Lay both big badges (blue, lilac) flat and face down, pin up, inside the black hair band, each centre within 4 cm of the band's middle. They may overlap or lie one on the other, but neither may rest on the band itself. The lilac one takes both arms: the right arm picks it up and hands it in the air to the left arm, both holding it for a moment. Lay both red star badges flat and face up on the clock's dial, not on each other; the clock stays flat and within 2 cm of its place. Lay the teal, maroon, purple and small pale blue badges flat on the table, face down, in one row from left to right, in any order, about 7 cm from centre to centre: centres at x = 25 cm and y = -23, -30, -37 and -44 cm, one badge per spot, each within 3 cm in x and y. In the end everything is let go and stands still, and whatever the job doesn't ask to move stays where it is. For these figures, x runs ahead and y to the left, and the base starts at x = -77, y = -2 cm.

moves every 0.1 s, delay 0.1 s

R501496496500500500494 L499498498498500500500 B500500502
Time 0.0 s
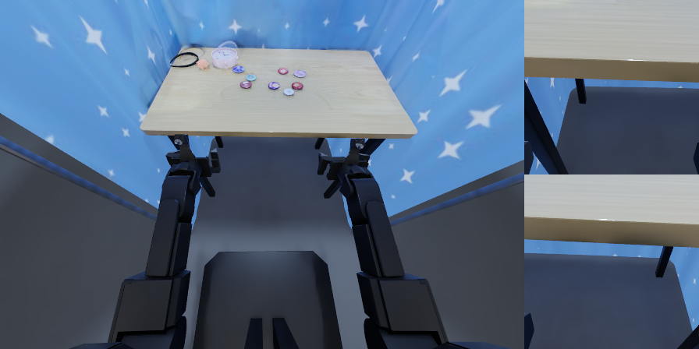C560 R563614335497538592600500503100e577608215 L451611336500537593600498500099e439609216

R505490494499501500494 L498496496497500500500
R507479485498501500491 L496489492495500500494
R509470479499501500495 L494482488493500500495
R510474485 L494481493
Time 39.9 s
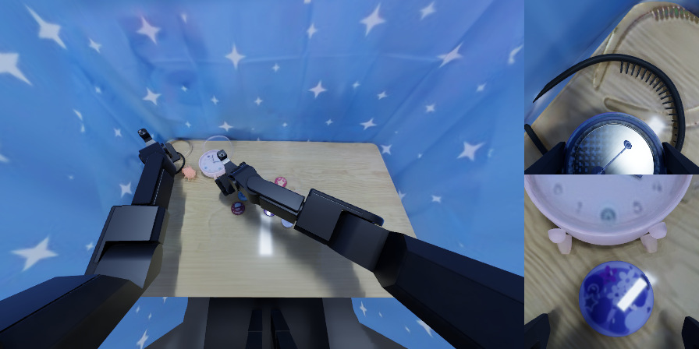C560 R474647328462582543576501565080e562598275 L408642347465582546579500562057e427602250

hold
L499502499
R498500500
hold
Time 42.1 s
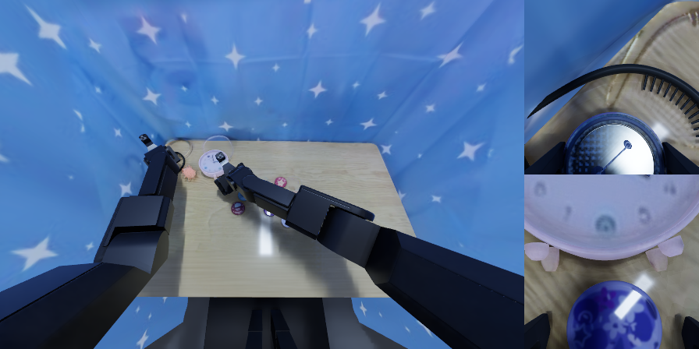C560 R471654332462582542576502565080e557596278 L403652350460582542572500569057e429601255

R501501501 L505507500
R503502501 L506506500
R502503500 L506504501
R502502499 L505503501
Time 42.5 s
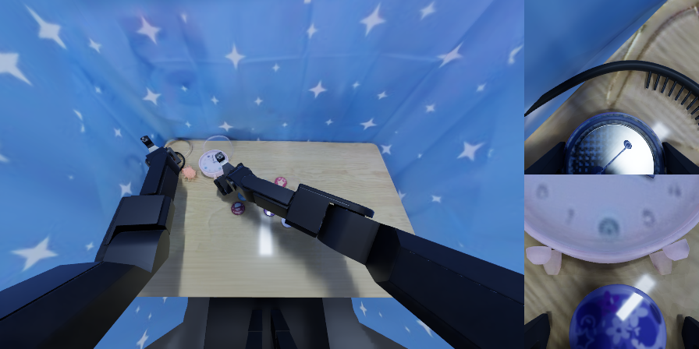C560 R471654332462582543576501566080e556595279 L402653349460582541572501569057e430601256

R501501499 L506502501
R501500499499500500460 L506502501500500499514
R501500499499500500460 L506501501500500499513
R501500499500500500460 L506501501500500499512
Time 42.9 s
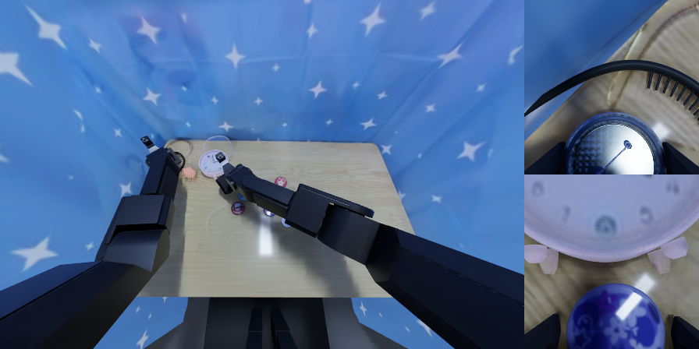C560 R471655332462582543576501565057e556595279 L403654349460582541572501569066e430601256

R501500500500500500460 L504500500
R501500499500500500460 L502500500
R501500499500500499460
hold
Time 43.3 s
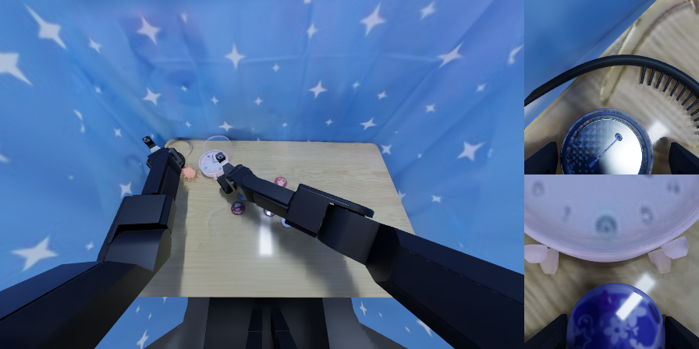C560 R471655332462582543576501565057e556595279 L404654350460582541572500569068e431601256

R500496500 L501496500
R500494500 L501493500
R501484500 L501486500
R499474500 L500478501
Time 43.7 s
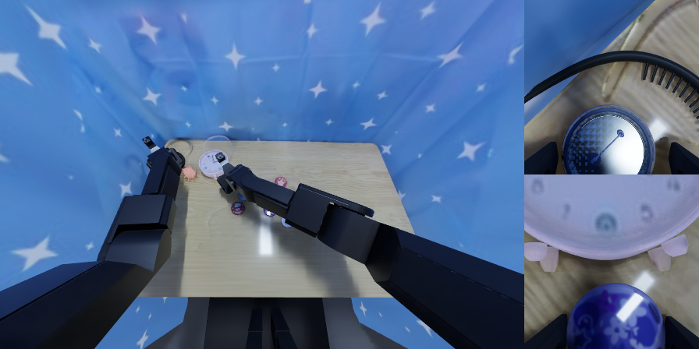C560 R472654331464584541576501565057e557595279 L404653349462584540571499570068e430601256

R500463502501500503490 L502472500504503501500
R505460505500501504490 L506472497505505500500
R511464505498504507490 L512477490507507499500
R513468505496506510490 L518482488509509497500
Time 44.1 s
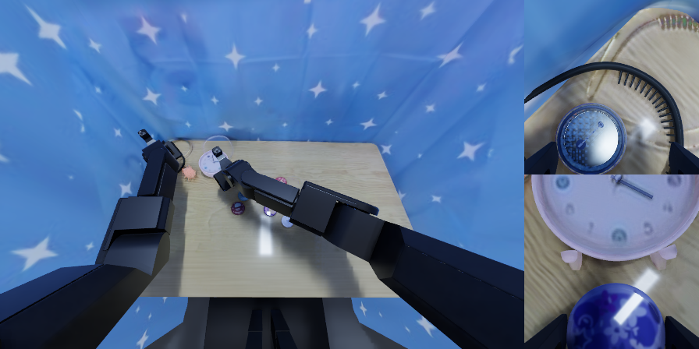C560 R472642330461583539577506564057e561594280 L408643350466581547575493566068e430603251

R517477502493508512490e524502495 L527487485512510494500
R520484500490509514490e525505490 L529487484514511493500
R524487499490509513490 L533489483514512492505
R525488497489510514490 L535490483513512492505
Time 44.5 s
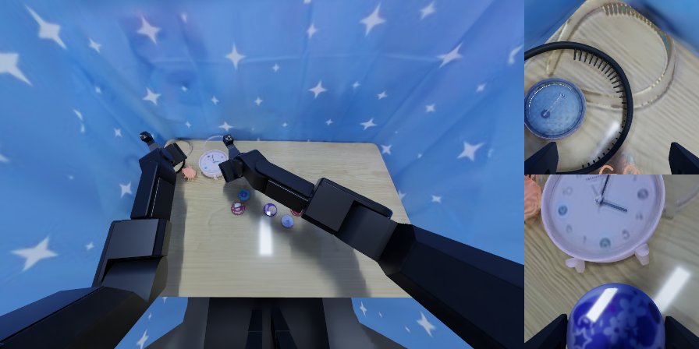C560 R476635331452581534580524555057e567595279 L418639347481575563582476553069e431606241

R522488494489510514490 L534489484513511492500
R523486496489510514490 L533489484513511492500e511506466
R523484497489510514490 L533490483513511492500e511505467
R525484498490511514490 L533492482513510491500
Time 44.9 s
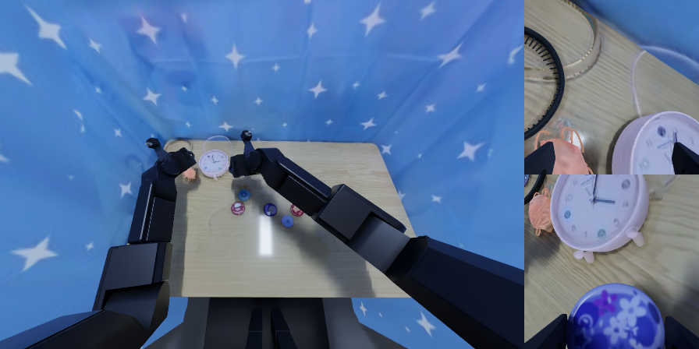C560 R483631330441576527579548539057e574599272 L433635343502562579585457531072e434609229

R524485497490511514490 L532493481512511492500
R524486496489510514490 L531494481512511492500
R524485497489510514490 L532493482512511492500
R526485498490511513490 L533495482511511493500
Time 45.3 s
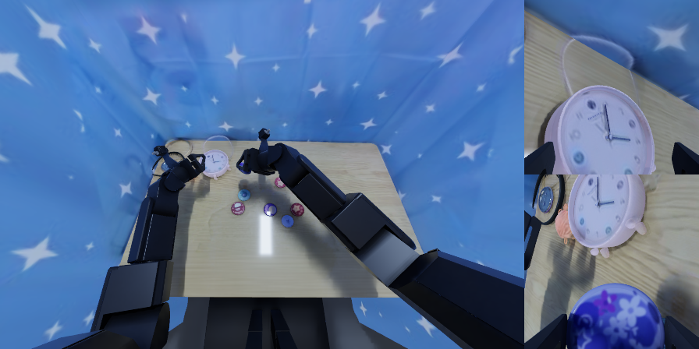C560 R490625329430567524571568519057e578602264 L447630339522543588581442507072e436609220

R525485497489510513490 L535496482511512492505
R525486496489510513490 L536498481511513492505
R526485498490511513490 L535503481509512492500
R525485497490510514490 L534506480509512492500
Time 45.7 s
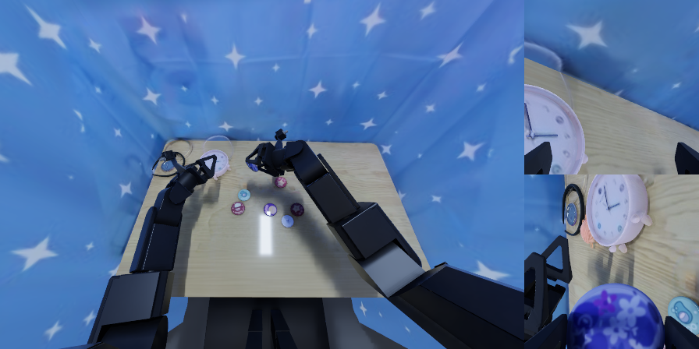C560 R498619328421557523558581497057e580605257 L460624335541519589573434481076e436609215

R524485496489510514490 L534504481509512493500
R524485497489511513490 L534505481508512492500
R522483497490510513490 L534503482510512492500
R519482496490510514490 L534503484510513492500
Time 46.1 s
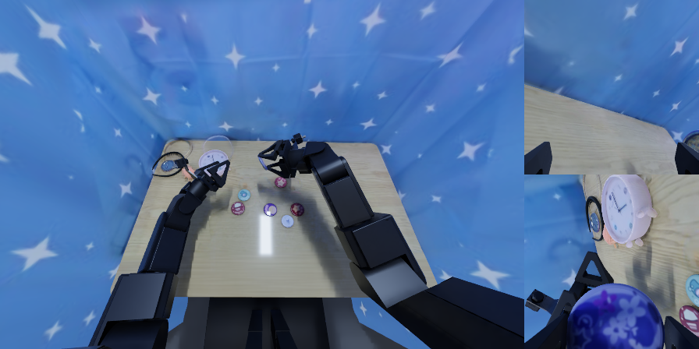C560 R508614327415545525539588474057e580608248 L476620328558494581557432454076e436609217

R517481496490510515490e484508478 L535501487510513493505
R517482495490510515490e483507479 L535497490511512493505e511503518
R514484497491509513490 L537497489511512492500e515504519
R514487497493508510490 L537498489511512492500
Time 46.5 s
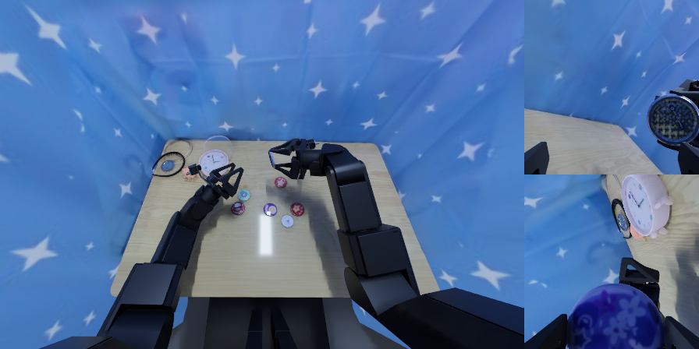C560 R514609326411535529520588458057e577610243 L487617324568475569542437435080e438610221

R510489498496505508490 L535499489510512493500
R505492496498504506490 L533497491510511493500
R503496497498502503490 L522500495505507496500
R500497496 L518498499503505497500
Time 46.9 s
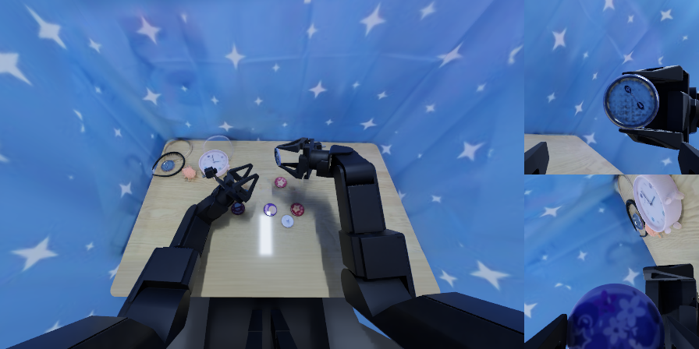C560 R517607326410529533510587452057e575611241 L501615319574457552525446420080e444611230

R500498498 L517495496504505497500
R500498498 L517497498503504498500
R500498498 L516495501502503499500e497497513
R500497498 L512495502501502500500e491496513
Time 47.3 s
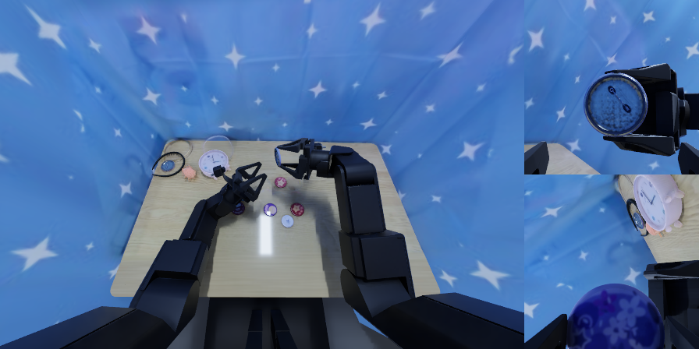C560 R517606326410529533510587451057e574611240 L507613319574451547519449416080e447611234

R500498498 L511495499502504501500
R500499498 L504496501
L504496502
L506496501
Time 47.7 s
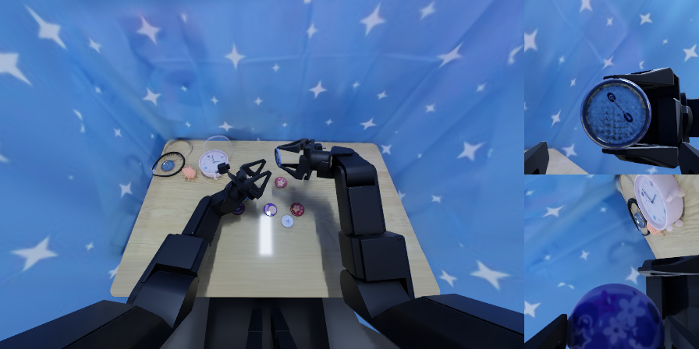C560 R517606326410528533509587451057e574611240 L509611321574450545517449415080e446611238

Re506498500 L507495501e494497506
Re506498500 L508494501e494497507
R503501500 L507494499502503502500
R503502500 L501494501
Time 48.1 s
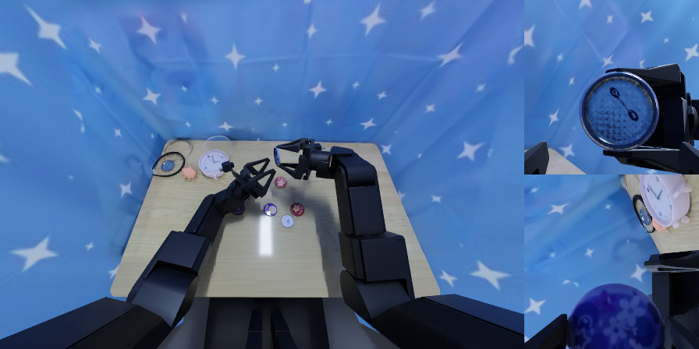C560 R517605326409526533507587451057e574611239 L512610321574450545516449416080e446610239

R502501500 L500496500
R502501500 L500497498
L500498498
L500498498
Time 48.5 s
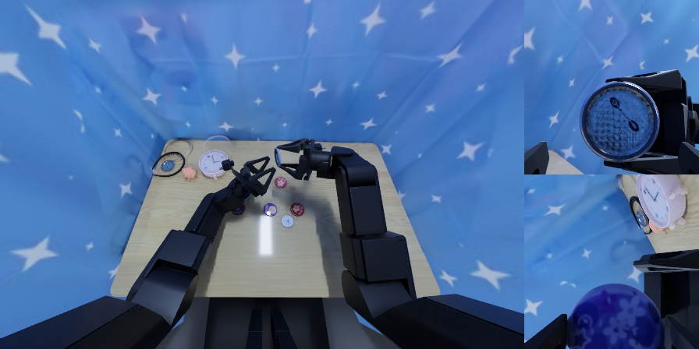C560 R517606326410527533508587451057e575611239 L513609322574450545517449416080e446610240

L500498498
L499498499
hold
hold
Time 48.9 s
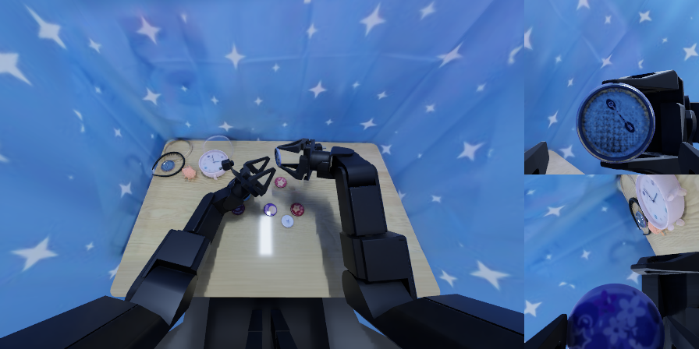C560 R517606326410528533509587451057e575611239 L512609322575450544516450415080e445610240

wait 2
L501498501
L503497502
L507493503
L510489505
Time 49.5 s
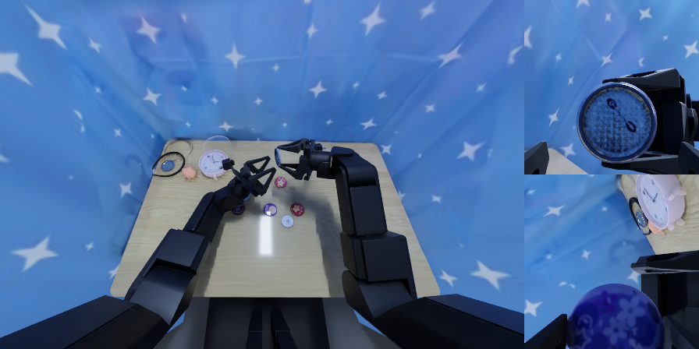C560 R517606326410528533509587451057e575611239 L513609322576452544517450415080e445610240

L512487506
L515486506
L512489504
L509491502
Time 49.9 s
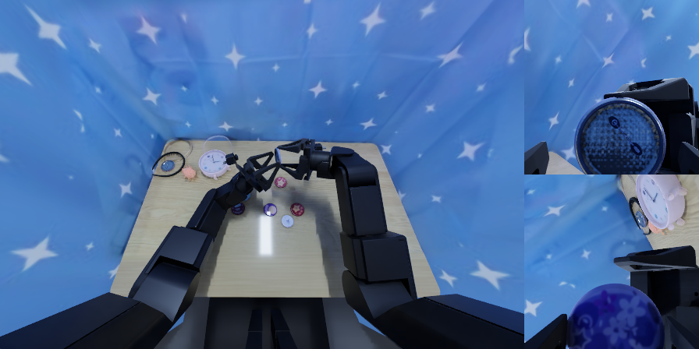C560 R517606326410528533508587451057e575611239 L517606325576452544517450415080e447610242

L506494501
L505495501
L505495501
L505495501
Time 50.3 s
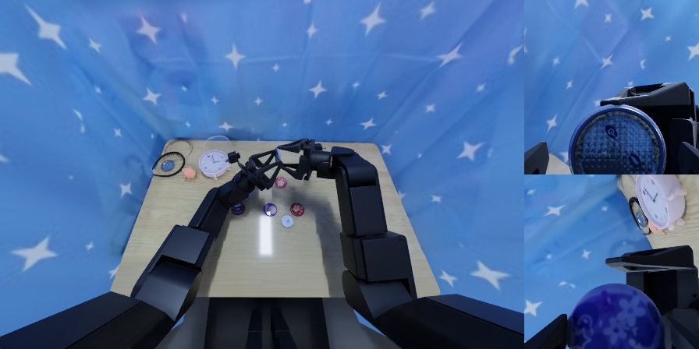C560 R517606326410528533508587451057e575611239 L517605325576452544517450415080e447610242

L505496500
L505496500
L505496500
L504496500
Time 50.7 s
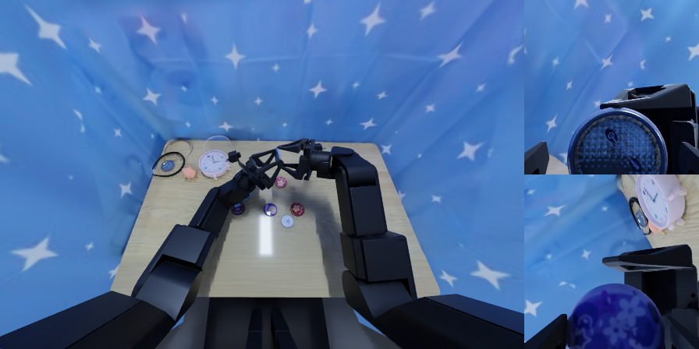C560 R517606326410528533508587451057e575611239 L518605326576452544517450415080e448610243

L504496500500500498460
L503496500500500498460
L503497500500500499460e499498502
L502499500499500499460
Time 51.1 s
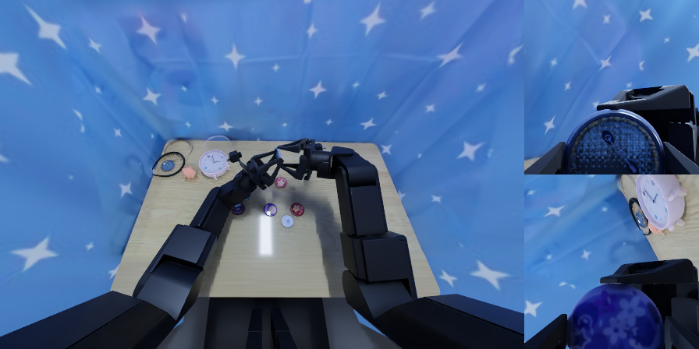C560 R517606326410528534509587451057e575611239 L519604325576451544517450415057e448610243

L501498500500500499460
R498499501 L500497501500500500460
R498499501 L500498501
R499499501 L500497501
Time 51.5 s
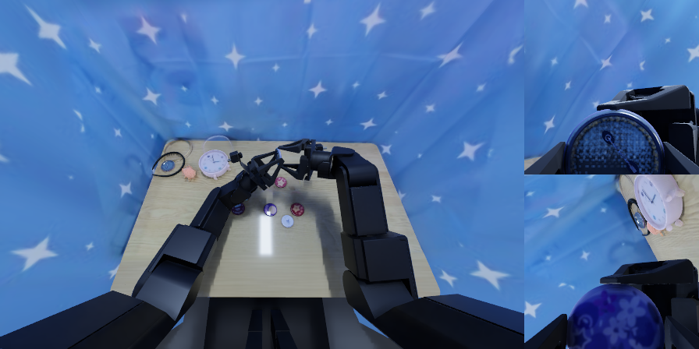C560 R518606326410528534509586450057e576611239 L519604325575451544517449415057e448610243

L500498500
L500498500
L500498500
L500498500
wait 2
R499500500500500500520
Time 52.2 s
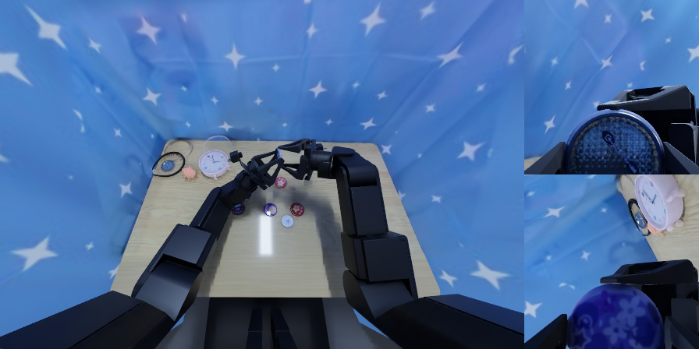C560 R518606326410528534509587451057e576611239 L519604325575451544517449415057e448610243

R498500500500500500520
R500500500500500500518 L498498500
R502500501 L497503499
R509498499500500500495 L490506498498499501490
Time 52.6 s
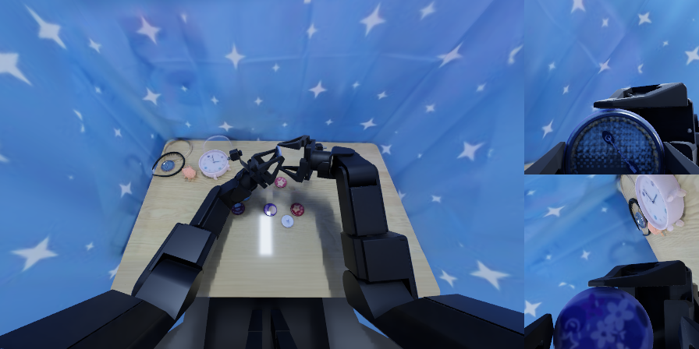C560 R518606326410528534509587451075e576611239 L519602326575450543516450415057e447610243

R515496497500501500495 L484507498497498502490
R526493493500501499493 L474510499494495504490
R533492488 L465513500492492505490
R530492486 L461518498489491508490
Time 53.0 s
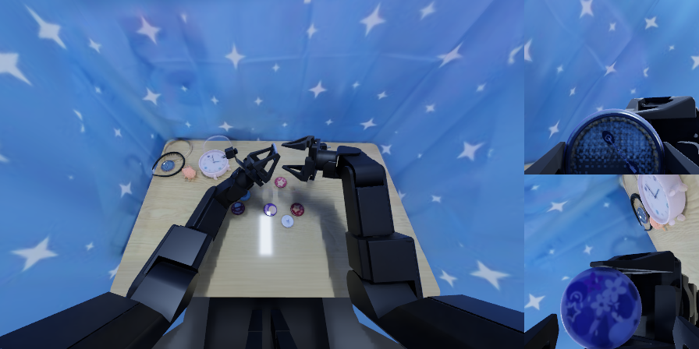C560 R524603323409527532509587451067e579611238 L512602328574454549521447418057e444610240

R521491486 L460520499486489509490
R508494493 L461518499487489510490
R501499499 L461515500487488510490
R495503503 L460514501487488510490
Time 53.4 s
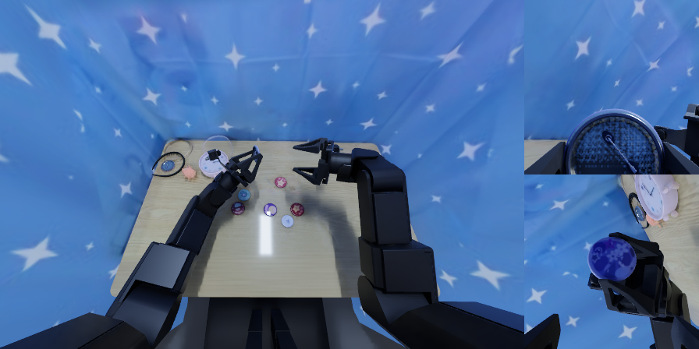C560 R528601320410528533509587451067e583610235 L499608331569475568541436435057e437610229

R491505505 L459513499487488509490
R491505505 L459515500486488509490
R491506504 L460514500486488509490
R496503504 L460513500487488510490
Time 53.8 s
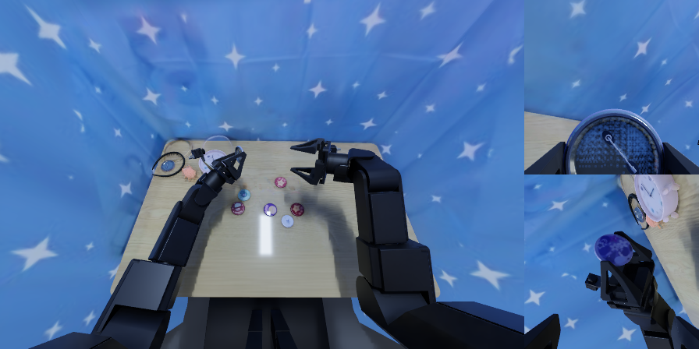C560 R526603321410528533509587451067e582610236 L485613333558497581558431456057e434609222

R497501503 L459513500487489510490
R498501503 L459515500486489511490e501499484
R498501503 L459516501486488511490e504500487
R498501503 L460514501487486509490
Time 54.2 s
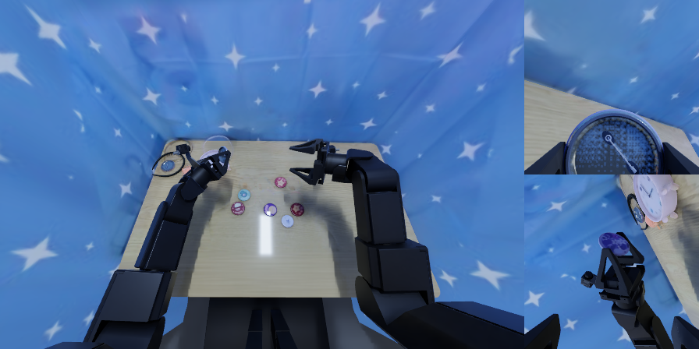C560 R526603321410528533509587451067e582610236 L471616336546518587570433476057e434609218

R498501503 L464515499486488509490
R498500502 L462515500486488509490
R499499502 L461513503487488510490
L461510506488488510490
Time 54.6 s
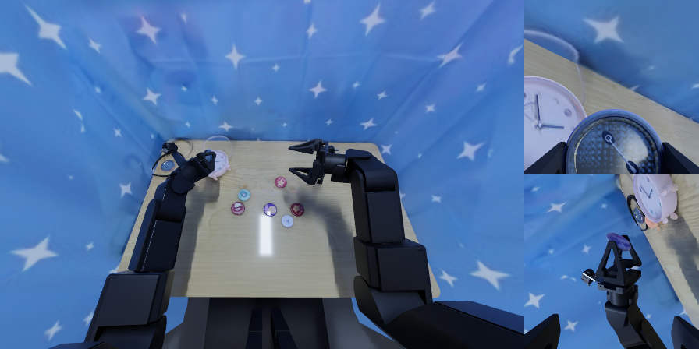C560 R525603321410528533509587451067e581611236 L458622336528540587580440502057e434609218

L460507508488488510490
L459508507487488510490
L457510507487488510490
L458512507487488510490
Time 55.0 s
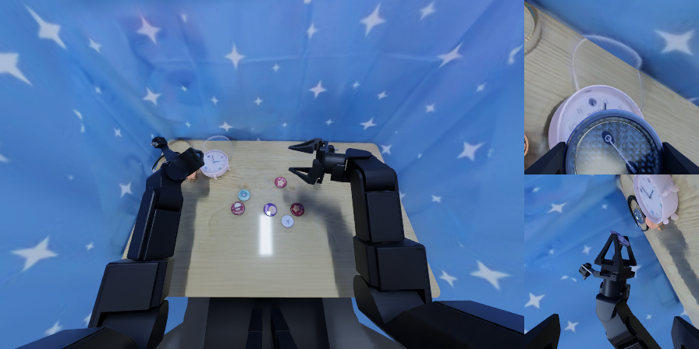C560 R525603322410528533509587451067e581611236 L444625339508557581584452526057e434609225

L458516505486488511490
L459519504484489511490
L459519504484489510490
L457517505485488510490e494493526
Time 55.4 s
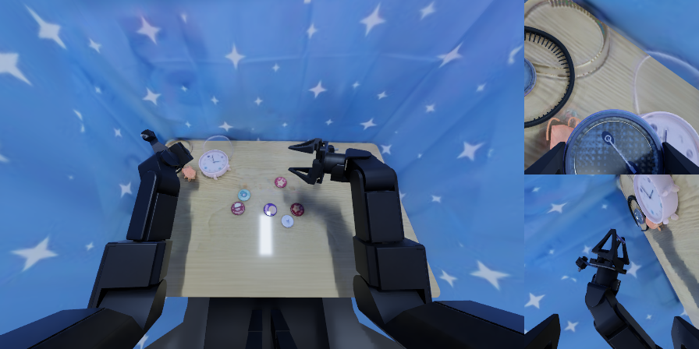C560 R525603322410528533509587451067e581611236 L428628342485572568582471549057e431607235

L457518503484488511490e495492526
L462521502485488508490
L467520502487491507490
L473517499490494506490
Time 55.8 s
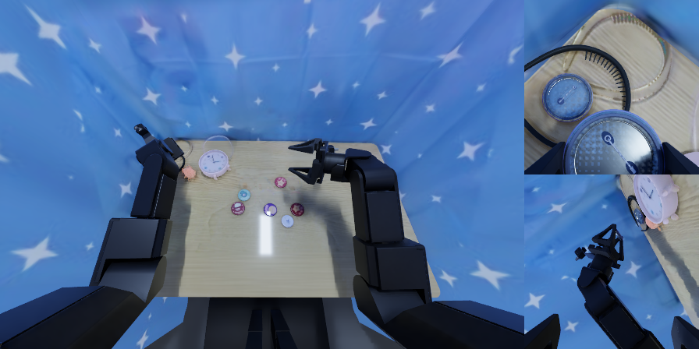C560 R525603322410528533509587451067e581611236 L417631345471579554577486562057e429604245

L476517498492495505490
L479517497493495505490
L481516497493496504490
L484513497494497503490
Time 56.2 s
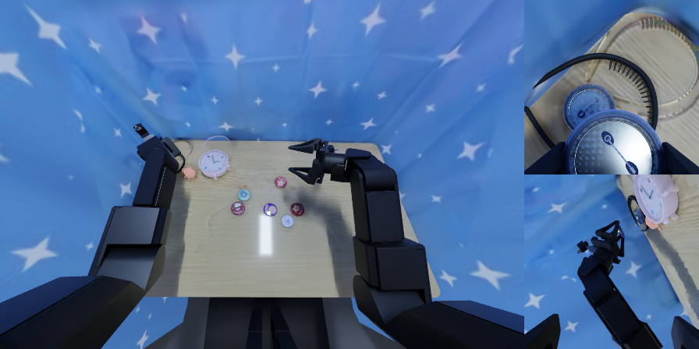C560 R525603322410528533509587451067e581611236 L412635346465581546574494567057e428602250

L485512497496498503490
L486512496497498503490
L487513495496498502490
L488512496496498502490
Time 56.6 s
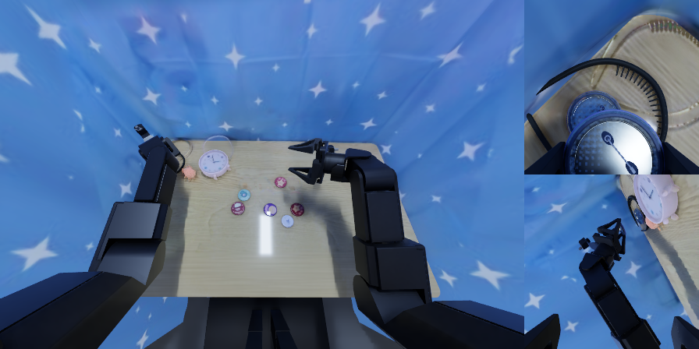C560 R525603322410528533509587451067e581611236 L409637347462582544573497568057e428602252

L489510497497498502490
L490510496
L491510495
L493509494
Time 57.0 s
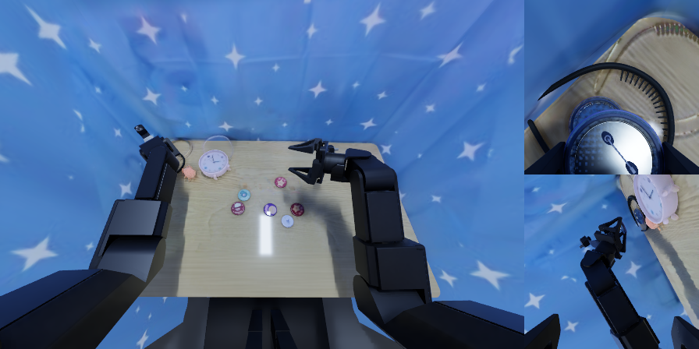C560 R525603322410528533509587451067e581611236 L408639348461581543573499569057e428601253

L494507494
L494506495
L494506495
L494506495
L495505495
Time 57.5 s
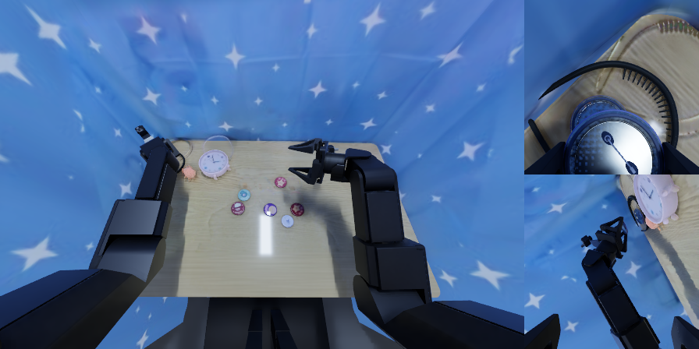C560 R525603322410528533509587451067e581611236 L408639348461582542572499569057e428601253

L495503496
L496502497
L497501497
L498501498
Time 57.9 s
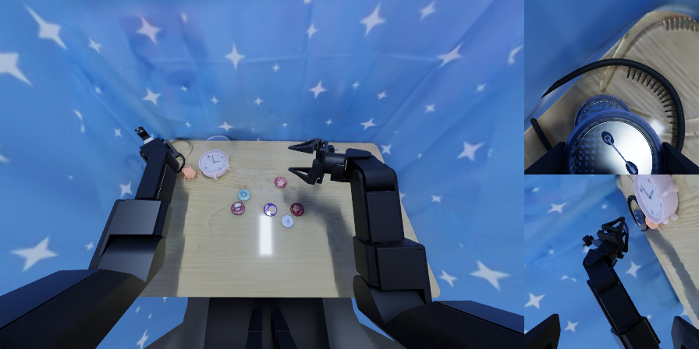C560 R525603322410528533509587451067e581611236 L407640347461582541572500569057e428601253

L498500498
hold
hold
hold
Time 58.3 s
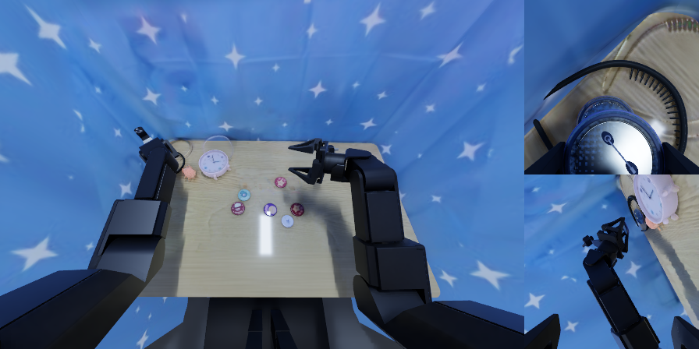C560 R525603322410528533509587451067e581611236 L406640347460582541572500570057e428601253

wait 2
L500502500
L500504500
L498509501
L498513502
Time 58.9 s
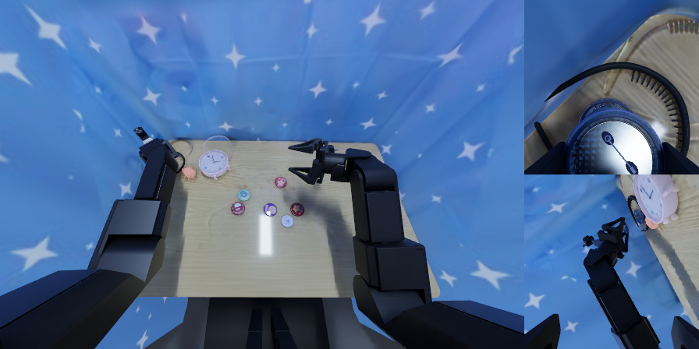C560 R525603322410528533509587451067e581611236 L405641347459581542572501569057e428601253

L499516503
L500516505
L501514507
L504511509
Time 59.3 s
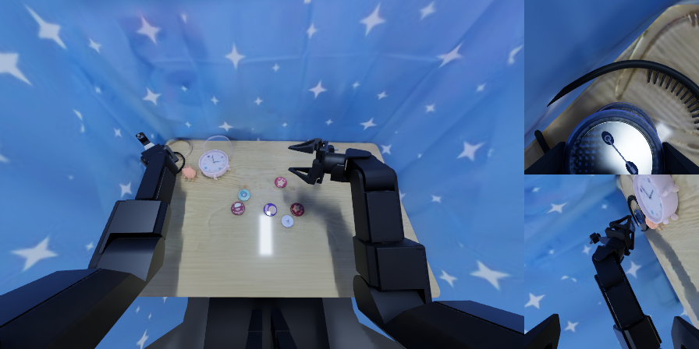C560 R525603322410528533509587451067e581611236 L403648347459582540572502569057e428601253

L505507508
L506506507
L507504507
L507502507
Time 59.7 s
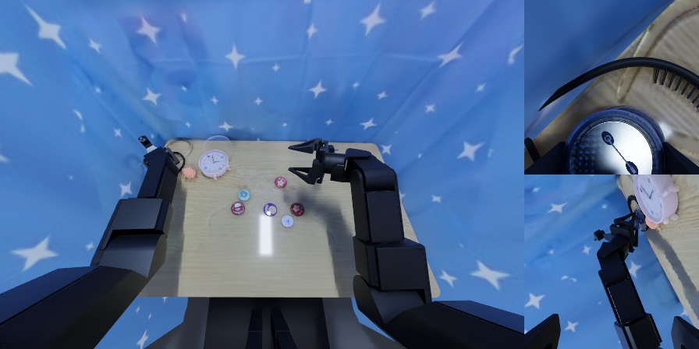C560 R525603322410528533509587451067e581611236 L402652347459582540572502570057e428601254

L507500508
L507499508
L507498508
L508497507502500498490
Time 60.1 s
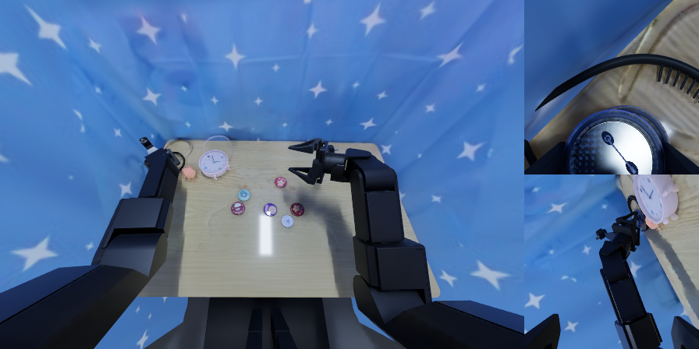C560 R525603322410528533509587451067e581611236 L402653347459582540572502570057e429601254

L508497507502499498514
L508497507501500498513
L508497507501500498512
L505497505
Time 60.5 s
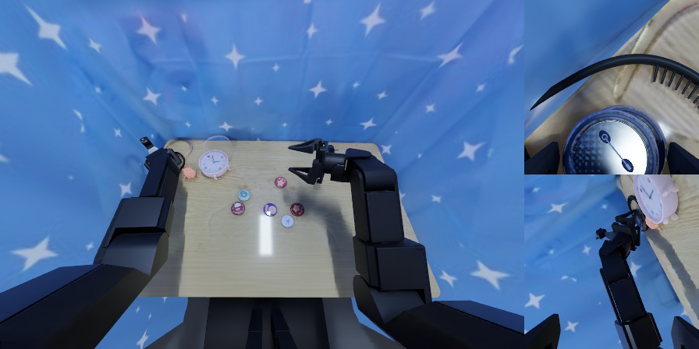C560 R525603322410528533509587451067e581611236 L403653348459582540571501570067e429601255

L504498503
L502499501
hold
L500496501
